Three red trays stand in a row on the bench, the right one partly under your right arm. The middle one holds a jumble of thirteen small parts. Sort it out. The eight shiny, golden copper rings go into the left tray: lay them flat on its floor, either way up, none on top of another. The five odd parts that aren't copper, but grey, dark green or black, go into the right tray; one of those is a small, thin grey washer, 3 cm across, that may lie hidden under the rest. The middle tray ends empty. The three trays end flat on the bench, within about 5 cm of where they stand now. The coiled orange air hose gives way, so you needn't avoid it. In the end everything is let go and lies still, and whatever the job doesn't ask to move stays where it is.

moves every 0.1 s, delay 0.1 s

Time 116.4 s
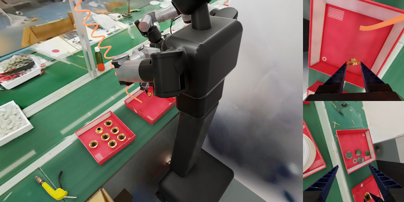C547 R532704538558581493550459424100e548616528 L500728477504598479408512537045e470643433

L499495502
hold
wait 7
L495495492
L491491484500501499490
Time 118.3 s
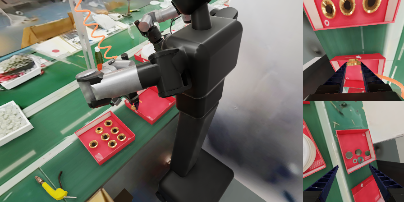C547 R532704538558581493550459424100e548616528 L474720435517598493444515582045e446627381

L467502443508521491490
L466504445508519492490
L478503465505510495490
L478505465504510496490
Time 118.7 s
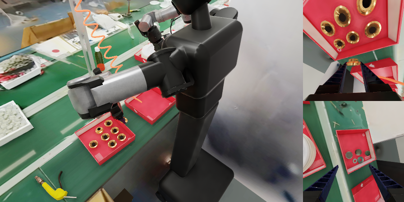C547 R532704538558581493550459424100e548616528 L462721415527596497470511595045e448618363

L485504477504510497490
L477506465503510497490
L487503476504509496490
L476508461502508496490
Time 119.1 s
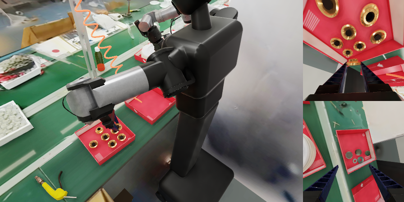C547 R532704538558581493550459424100e548616528 L454722402534594499490504599045e450617358

L472511453507517493490
L466520445504513495490
L470526451502509496490
L482525469501504498490
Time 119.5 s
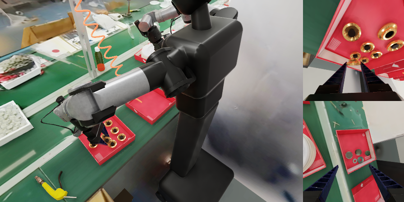C547 R532704538558581493550459424100e548616528 L442730383540591498510497599045e451622358

L490522483
L498513495
L500506498
L500503499500499500514
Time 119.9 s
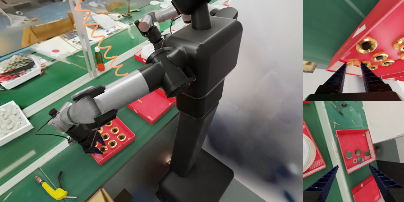C547 R532704538558581493550459424100e548616528 L441734381541591498510497600046e451627360

L501503499500499500510
L501503499500500500506
L501502500
L501502500
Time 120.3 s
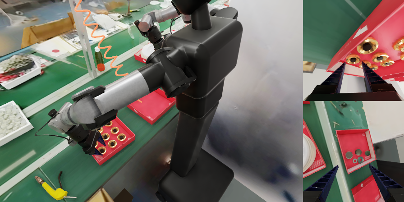C547 R532704538558581493550459424100e548616528 L441734381541591499509497600054e451626360

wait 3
L500489499
L500476499
L499454500
L501439502
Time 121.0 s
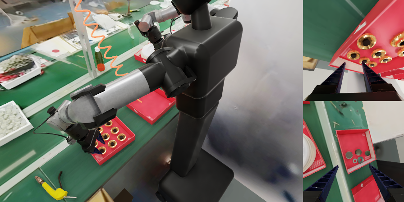C547 R532704538558581493550459424100e548616528 L441725380541591498509498600054e452620357

L499449502500501500540
L501466502500501499540
L501483501500500499531
L499494500500500501512
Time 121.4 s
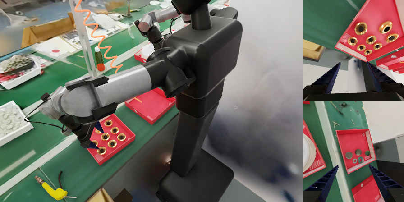C547 R532704538558581493550459424100e548616528 L441710381541591498509498600095e453609353

hold
hold
hold
hold
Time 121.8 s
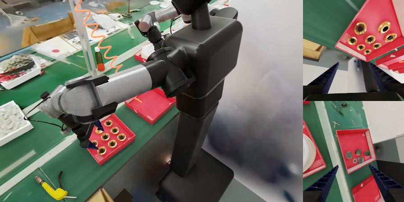C547 R532704538558581493550459424100e548616528 L441709381541591498509498600098e453608353

hold
hold
hold
hold
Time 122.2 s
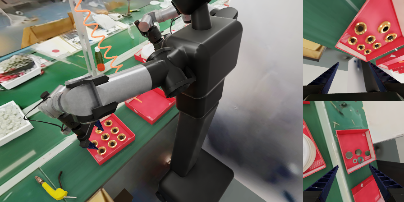C547 R532704538558581493550459424100e548616528 L441709381541591498509498600098e453608353

hold
hold
hold
hold
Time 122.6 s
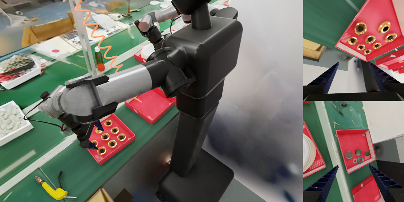C547 R532704538558581493550459424100e548616528 L441709381541591498509498600098e453608353

hold
hold
hold
hold
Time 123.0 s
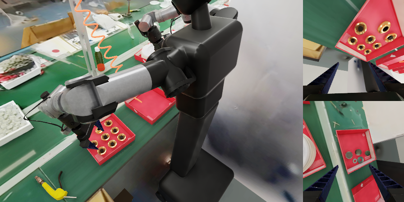C547 R532704538558581493550459424100e548616528 L441709381541591498509498600098e453608353

done
